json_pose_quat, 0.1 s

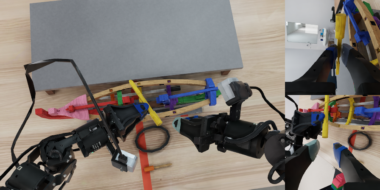R 237 -75 188, 40 74 -54, 19 -65 -73, 24. L 282 -10 155, 40 -91 -14, -21 6 -98, 5. Camera 130 14 824, 26 -3 -97, -12 -99 0
{"right": {"position": [0.237, -0.075, 0.188], "rotation": [0.418, -0.879, -0.001, -0.230], "gripper": 0.024}, "left": {"position": [0.282, -0.010, 0.155], "rotation": [0.083, -0.217, 0.722, -0.652], "gripper": 0.005}}

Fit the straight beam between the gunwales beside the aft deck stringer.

{"right": {"position": [0.237, -0.069, 0.184], "rotation": [0.427, -0.877, 0.012, -0.220]}, "left": {"position": [0.282, -0.010, 0.156], "rotation": [0.082, -0.215, 0.721, -0.654], "gripper": 0.000}}
